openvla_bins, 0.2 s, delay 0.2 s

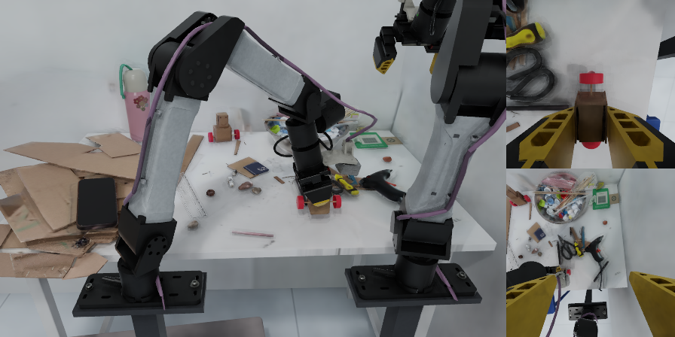R 309 -200 759, -2 54 84, 100 0 2, 94. L 141 62 836, 28 83 48, 10 47 -88, 33. Camera 509, 0 -88 -48

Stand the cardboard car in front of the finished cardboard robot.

128 128 128 128 128 128 255 128 128 128 127 128 128 88
